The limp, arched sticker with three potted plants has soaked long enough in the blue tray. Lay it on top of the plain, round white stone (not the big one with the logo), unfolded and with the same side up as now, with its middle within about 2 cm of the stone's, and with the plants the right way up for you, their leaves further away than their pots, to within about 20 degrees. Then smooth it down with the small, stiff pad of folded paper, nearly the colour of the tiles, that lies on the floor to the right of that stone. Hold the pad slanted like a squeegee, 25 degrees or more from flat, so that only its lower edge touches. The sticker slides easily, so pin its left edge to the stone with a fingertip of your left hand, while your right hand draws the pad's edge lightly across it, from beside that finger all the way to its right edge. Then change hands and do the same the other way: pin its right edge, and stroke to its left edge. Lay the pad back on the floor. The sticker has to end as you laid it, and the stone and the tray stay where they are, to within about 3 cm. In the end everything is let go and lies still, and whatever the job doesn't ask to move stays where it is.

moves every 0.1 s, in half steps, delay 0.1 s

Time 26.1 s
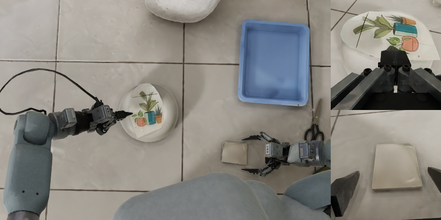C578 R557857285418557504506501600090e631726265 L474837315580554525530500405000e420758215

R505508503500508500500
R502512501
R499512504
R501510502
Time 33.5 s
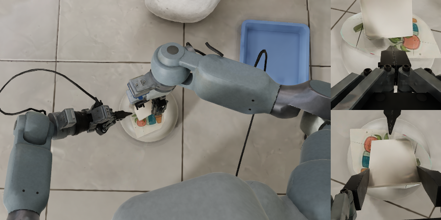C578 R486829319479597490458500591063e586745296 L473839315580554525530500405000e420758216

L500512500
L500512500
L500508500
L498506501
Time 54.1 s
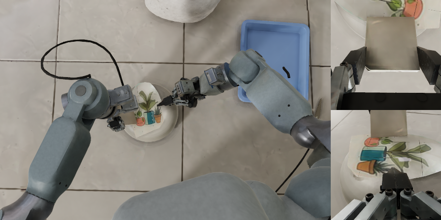C578 R493841320418551474470500595000e593755273 L464837313513599505529501404060e419757226

L464510488498500508490
L472482489
R502504501 L482452491
R503476503 L508440502503504495490
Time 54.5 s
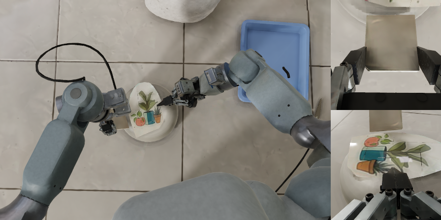C578 R493841320418551474470500595000e594755273 L458834309509600502530499405060e415755224

R507450504 L522446502505508489490
R525440517502504499526 L543470493503512482490
R540448527503506495526 L556490490504514478490
R547458527504506493521 L557500486504512478490
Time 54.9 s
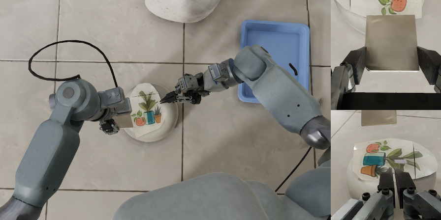C578 R497834322419554476473501596013e600753272 L464828309519598503524499403060e413754223

R544458528503508495535 L553500487503510480490e497500489
R546460529503508495531 L553500489503512480490e493496496
R553460533504508493521 L549502488503514482490
R533470523502506494506 L533502494501508488490
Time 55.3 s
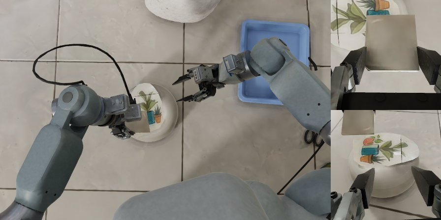C578 R508826328421558482478501598053e608747271 L476828306534594503514498401060e414755221

R534470521502506494530 L537502491500508485490
R541464523502506494529 L548500490503510482490e493496502
R555460533504508493520 L555502487503512480490e491494504
R532472521503506497505 L530504489501508488490
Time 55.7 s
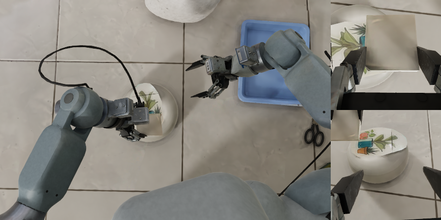C578 R517820333423563486483501599082e615743270 L486828304545589501507498400060e415755221

R526476517501504496518 L537502493502508486490
R532474519502504494518 L561500489504514478490
R531474523503504495513 L557502486501512480490e502500509
R512486509 L554508485501512480490e501498513
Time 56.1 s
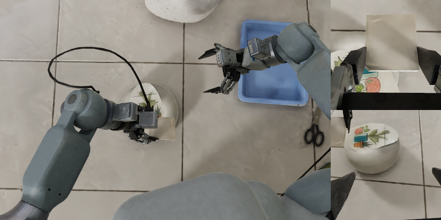C578 R524816337425566490487500599100e619739270 L496829302556583498499499400060e416756222

R500494500 L557510486504516478490
R498496499 L548508490501512482490
R498496499 L548518490500504492490
R498496499 L555526487
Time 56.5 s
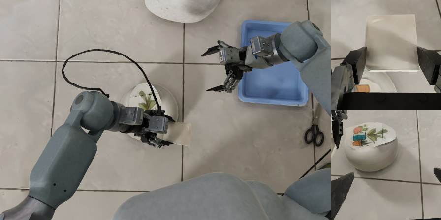C578 R525815338426566490487500599102e620738270 L506831299566575494491501400060e419757224

L558522482e522510504
L555526481e521510506
L556534484
L554528485
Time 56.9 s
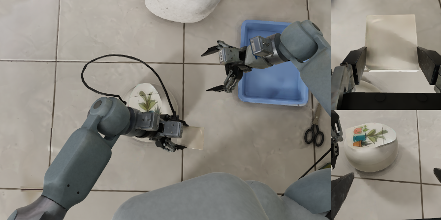C578 R525815338426566490487500599102e620738270 L517836297566575495491501400060e424759225

L553530481
L556534484
L554530483
L553530481
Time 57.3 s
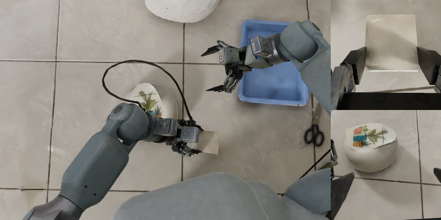C578 R525815338426566490487500599102e620738270 L529842294567574494490501400060e431762226

L556534484
L555530481e525504515
L550530482e522502518
L540530488
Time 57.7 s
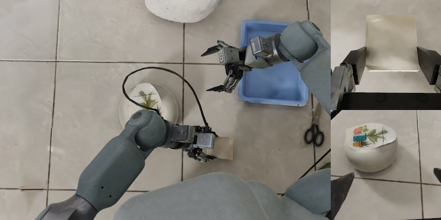C578 R525815338426566490487500599102e620738270 L539849291567574494491501400060e438764227

L542522490
L533518492
L519510492
L516508494e500498515
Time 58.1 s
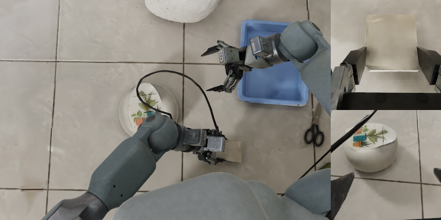C578 R525815338426566490487500599102e620738270 L547853289567574494490501400060e442764229

L518508496e500496516
L513510497
L513506499
L515506500
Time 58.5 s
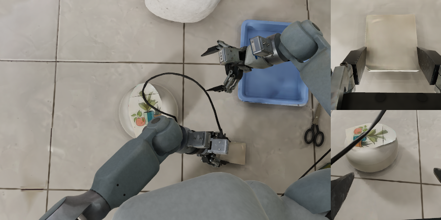C578 R525815338426566490487500599102e620738270 L549855288566574494490500400060e443764231

L515506500
L515504498e500496516
L511504497e495496517
hold
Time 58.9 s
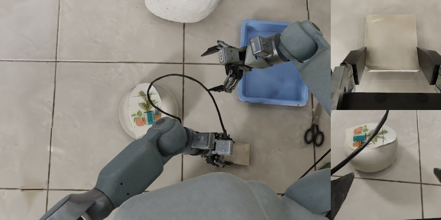C578 R525815338426566490487500599102e620738270 L552856287567574494491500400060e445764232

hold
L501496504
L501496504
L501498502
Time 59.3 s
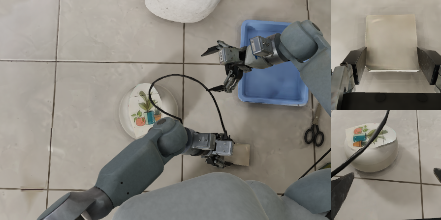C578 R525815338426566490487500599102e620738270 L552857287567574494490500400060e444764234

L501498502
hold
L499504502
L500510500
L500510500
L500508500
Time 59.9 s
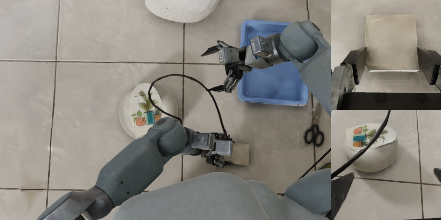C578 R525815338426566490487500599102e620738270 L552858288567574494490501400060e444764234

L502508501e496496515
L500510500e495494517
L496512499
L497512497
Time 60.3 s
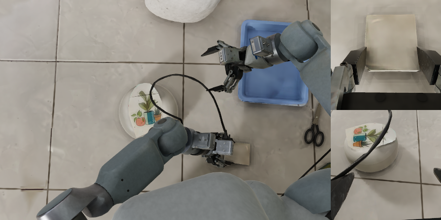C578 R525815338426566490487500599102e620738270 L553859288567574494491501400060e444763236

L499510498
L502508499
L501510498
L499512498e496496514
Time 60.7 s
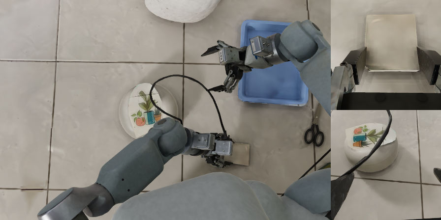C578 R525815338426566490487500599102e620738270 L553860288567574494490501400060e445763237

L500500500
L500500500500500500490
hold
hold
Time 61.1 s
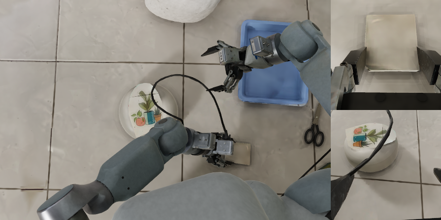C578 R525815338426566490487500599102e620738270 L554860288568574494491501400060e444763238

hold
L501500498499500502525
L501500498498502501525
L501478498499502502521
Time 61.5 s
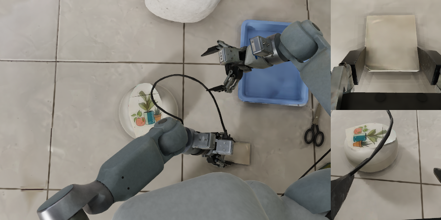C578 R525815338426566490487500599102e620738270 L553860288567574494490500400078e443762238

L499456502500500500506
L491428504501500498507
L480414507502500501507
L473408509502502501512e439482505
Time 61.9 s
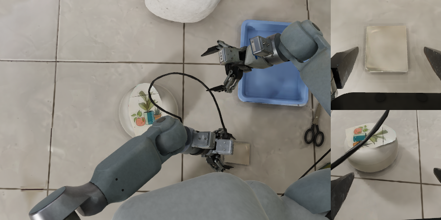C578 R525815338426566490487500599102e620738270 L551852287566574493491499400087e439762237

L475406510502502499509e440480507
L475424508502502499510
L481438503502502499506
L491464504
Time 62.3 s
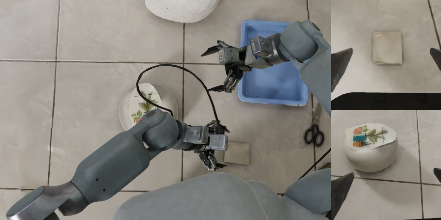C578 R525815338426566490487500599102e620738270 L545835288567574494491500400100e428758237

L499484504
hold
hold
hold
hold
